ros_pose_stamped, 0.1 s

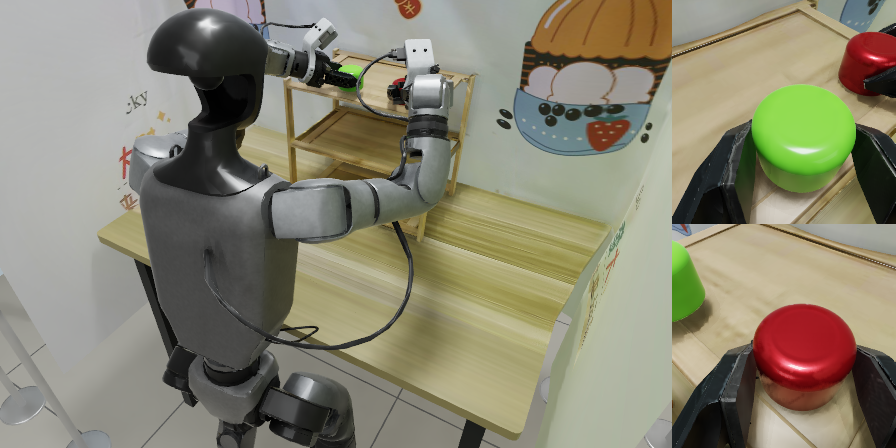R 449 -97 315, 76 54 -37, 58 -82 -1, 52. L 435 16 327, 69 -63 -35, -67 -74 1, 52. Camera -425 -390 709, 70 36 -62, 45 -89 0
right_pose: {position: {x: 0.4487, y: -0.0973, z: 0.3146}, orientation: {x: -0.788, y: -0.249, z: -0.536, w: 0.173}}
right_gripper: {position: 0.0517}
left_pose: {position: {x: 0.4347, y: 0.0159, z: 0.3273}, orientation: {x: 0.769, y: -0.292, z: 0.530, w: 0.209}}
left_gripper: {position: 0.0525}

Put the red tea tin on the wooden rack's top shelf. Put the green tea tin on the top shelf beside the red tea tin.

right_pose: {position: {x: 0.4511, y: -0.1000, z: 0.3163}, orientation: {x: -0.787, y: -0.242, z: -0.540, w: 0.175}}
right_gripper: {position: 0.0406}
left_pose: {position: {x: 0.4447, y: 0.0192, z: 0.3372}, orientation: {x: 0.774, y: -0.279, z: 0.532, w: 0.200}}
left_gripper: {position: 0.0414}
